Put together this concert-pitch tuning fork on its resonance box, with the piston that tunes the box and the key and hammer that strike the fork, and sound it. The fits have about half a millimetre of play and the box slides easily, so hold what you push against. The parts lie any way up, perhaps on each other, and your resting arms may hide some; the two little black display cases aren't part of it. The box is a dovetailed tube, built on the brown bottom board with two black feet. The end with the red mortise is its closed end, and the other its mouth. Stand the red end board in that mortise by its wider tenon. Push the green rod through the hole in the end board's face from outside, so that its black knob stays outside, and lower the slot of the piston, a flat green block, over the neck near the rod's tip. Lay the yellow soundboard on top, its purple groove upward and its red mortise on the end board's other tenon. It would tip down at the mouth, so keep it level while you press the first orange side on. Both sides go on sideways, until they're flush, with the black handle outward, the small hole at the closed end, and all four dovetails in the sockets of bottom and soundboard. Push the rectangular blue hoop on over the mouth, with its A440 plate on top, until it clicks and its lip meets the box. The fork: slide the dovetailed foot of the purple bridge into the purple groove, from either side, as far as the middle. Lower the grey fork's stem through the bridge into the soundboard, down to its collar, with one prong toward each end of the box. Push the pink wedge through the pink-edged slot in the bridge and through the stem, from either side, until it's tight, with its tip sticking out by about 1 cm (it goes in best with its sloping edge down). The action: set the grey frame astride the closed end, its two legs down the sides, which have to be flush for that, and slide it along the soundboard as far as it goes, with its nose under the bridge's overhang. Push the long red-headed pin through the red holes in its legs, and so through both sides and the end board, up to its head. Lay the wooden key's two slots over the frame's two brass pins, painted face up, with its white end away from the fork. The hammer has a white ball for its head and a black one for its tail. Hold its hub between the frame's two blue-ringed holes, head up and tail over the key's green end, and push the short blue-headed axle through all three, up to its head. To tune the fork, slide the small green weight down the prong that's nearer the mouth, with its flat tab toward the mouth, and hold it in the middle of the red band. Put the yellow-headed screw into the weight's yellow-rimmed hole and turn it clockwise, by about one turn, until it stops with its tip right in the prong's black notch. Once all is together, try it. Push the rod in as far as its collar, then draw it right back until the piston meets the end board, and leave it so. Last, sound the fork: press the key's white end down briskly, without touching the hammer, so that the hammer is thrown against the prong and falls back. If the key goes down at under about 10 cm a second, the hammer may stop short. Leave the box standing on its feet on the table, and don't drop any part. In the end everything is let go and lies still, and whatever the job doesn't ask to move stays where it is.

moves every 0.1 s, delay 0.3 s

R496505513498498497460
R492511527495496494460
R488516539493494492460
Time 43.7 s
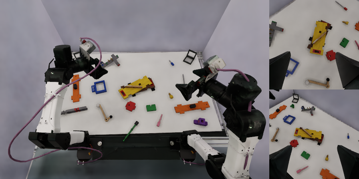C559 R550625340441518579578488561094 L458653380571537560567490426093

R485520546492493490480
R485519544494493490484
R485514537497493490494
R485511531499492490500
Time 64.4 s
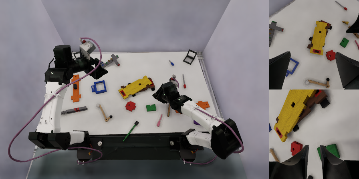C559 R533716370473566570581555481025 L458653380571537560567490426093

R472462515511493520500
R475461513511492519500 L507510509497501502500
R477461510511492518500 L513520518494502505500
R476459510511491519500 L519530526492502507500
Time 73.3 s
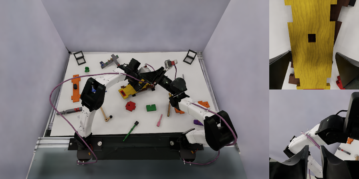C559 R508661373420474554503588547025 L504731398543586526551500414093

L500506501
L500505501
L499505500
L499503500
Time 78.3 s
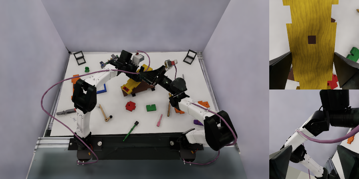C559 R508661373420474554503588547094 L506709403565568534565473429084

L494456498493496469490
L492456496492498469490
L489455491492500470490
L486453489492502470490
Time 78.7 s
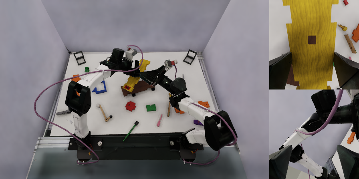C559 R508661373420474554503588547094 L504699404576554537563456436084

L490465490494503477490
L488466486494505478490
L486467482494506479490
L486474481494506482490
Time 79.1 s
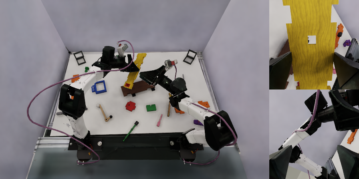C559 R508661373420474554503588547094 L500686403586536537552437442084

L484470479494508481490
L485465476494509480490
L488472477494510483490
L494472475493511483490
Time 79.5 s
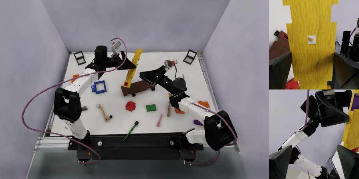C559 R508661373420474554503588547094 L496675399592520534537426444084

L501473477493512485490
L504477478492512486490
L506482480492511489490
L507488482493510491490
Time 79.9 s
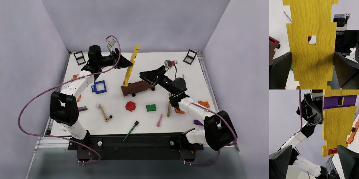C559 R508661373420474554503588547094 L495665394596507527522420445084

L508493484493509493490
L508497487494508495490
L507501490494506496490
L505504493494505497490
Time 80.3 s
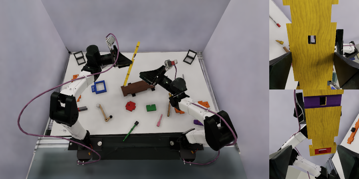C559 R508661373420474554503588547094 L496657389598497519508416447084

L505505495494504497490
L505506496494504497490
L505508497494504498490
L504511499495503499490
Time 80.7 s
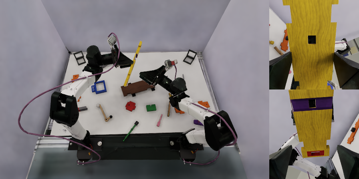C559 R508661373420474554503588547094 L498653385599493513501415448084

L502514502495502500490
L502516504495501500490
L501517505495500501490
L501517506494500501490
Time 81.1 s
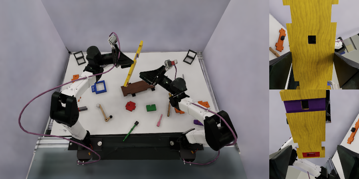C559 R508661373420474554503588547094 L499650383599490509496415448084

L502518506494500501490
L502518506494500501490
L501517506495500501490
L501512505496500501490
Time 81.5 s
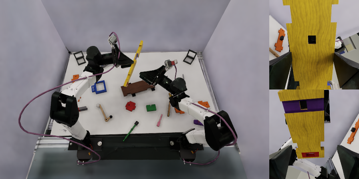C559 R508661373420474554503588547094 L499650383599490509496415448084

L500505502
hold
L500497499
L500497499
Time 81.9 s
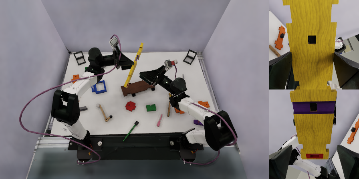C559 R508661373420474554503588547094 L499655384599491509497412453084

L500497499
L499497499
L499497499
L500497499
L500497499
L500497499
L499497499
R496499502 L500497499
R493498505 L500497499
R490496508 L500497499
R487498511499501500500 L499498500
R486502512 L499498500
R484503510497501499500 L500498499
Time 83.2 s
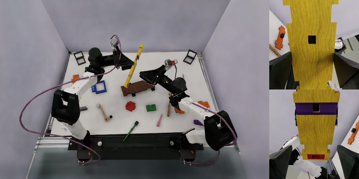C559 R508659373420472554502587548094 L500655384599491509497412453084

R483503509 L500498499
R484503508 L500498499
R487506507 L500498500
R487508507498501498500 L500498499
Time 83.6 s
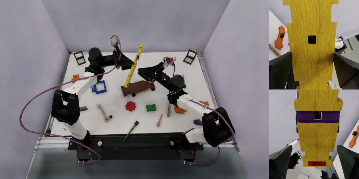C559 R505658376421472554502588548094 L500655384599491509497412453084

R487508507498501498500 L500498499
R488508506 L500498500
R488507505
R488507505 L500498500
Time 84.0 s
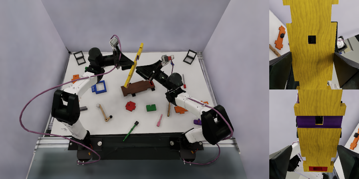C559 R503656378421472555501588548094 L500655384599491509497412453084

R489507505 L500498500
R490508504499500497500
R491508502499500497500 L500498499
R492508502 L501498498
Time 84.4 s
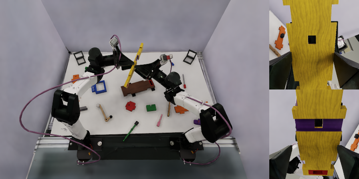C559 R501656379422471555501588547094 L499655384599491510497412453084

R492508502 L501498498
R492508502 L501498498
R492508501 L501499498
R493509500 L501499497
R495508499 L502499497
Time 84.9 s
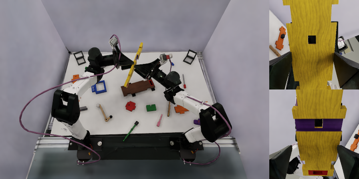C559 R501656380422472555502588548094 L499655385599491510497412453084

R495508499498499498500 L503499496
R496508499497498498500 L503499496
R496508499497498499500 L503499496
R496508499497498499500 L503499496
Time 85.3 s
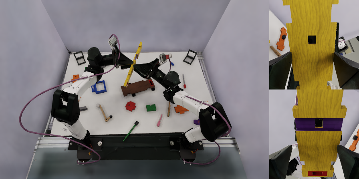C559 R500656380422471556503587549094 L498655386599491511498412452084

R496508498497498499500 L504499496
R496508498497498499500 L504499496
R497508498497498499500 L503499495
R496508498497498499500 L504499495
R497508498497498499500 L504499495
R497508498497498499500 L504499495
R494508499497496498500 L503499495
R491508500497495498500 L504499495
R489509501497494498500 L504499495
R490509499497494498500 L505499493
R492509496497494498500 L506499491499504500490
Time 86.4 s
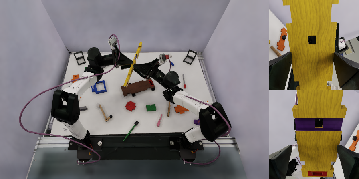C559 R500656381422472556503587549094 L498655386599491512498412452084

R494509494497494498500 L508499489499505500490
R494509494497494498500 L508499488499505500490
R494509494497494498500 L508499488499505500490
R494509494497494499500 L508499488499505500490
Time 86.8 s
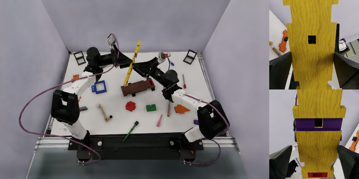C559 R499656383422472556503587549094 L497655388598491515499412452084

R494509494497494499500 L508499488499505500490
R494509494497494499500 L508499488499505500490
R494509494497494498500 L508499488499505500490
R494509494497494498500 L508500488499505500490
R494509494497494498500 L508500488499505500490
R494509494497494498500 L508499488499505500490
R494509494497494498500 L508499488499505500490
R494509494497494498460 L508500488499505500490
R494509494497494498460 L508499488499505500490
R495506493498494499460 L508500489499505500490
R496513495496496498460 L509500487498506500490
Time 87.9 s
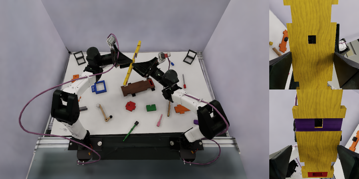C559 R499657383422473557504587548084 L497654388599491514499413452084

R497514496496496498460 L508500487498506500490
R497518499495497497460 L508499487498506500490
R498513498496498498481 L507501491499505500490
R499509497497498498491 L507501493499504500490
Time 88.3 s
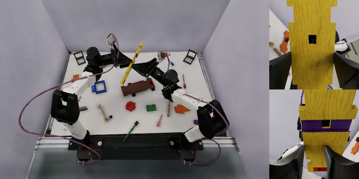C559 R498655381421471553501587550019 L497654387599491514499413452084

R500506496 L507503494499503500490
R500506496 L507503495499503500490
R500506496 L506503495500503500490
R501506497 L506503495500503500490
